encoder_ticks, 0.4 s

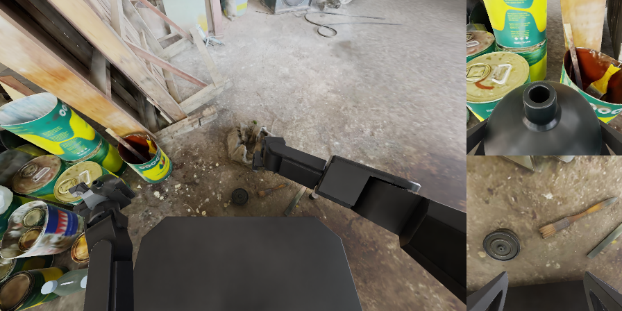R joints -34 18 69 -79 -54 -61 75, 491 -108 191, -6 -3 -100, -10 -99 4, 69. L joints -24 -1 23 107 12 16 -16, 379 431 295, 75 56 -35, 60 -80 0, 82. Torso joints 315. Base. Camera 217 26 785, 50 0 -86, 0 -100 0
1659,2250,2837,1145,1438,1351,2907,69,1775,2033,2304,3268,2180,2227,1870,82,315,0,0,2048

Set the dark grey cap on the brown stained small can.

1680,2238,2814,1162,1413,1265,2837,70,1796,2058,2334,3258,2166,2319,1870,41,315,0,0,2048
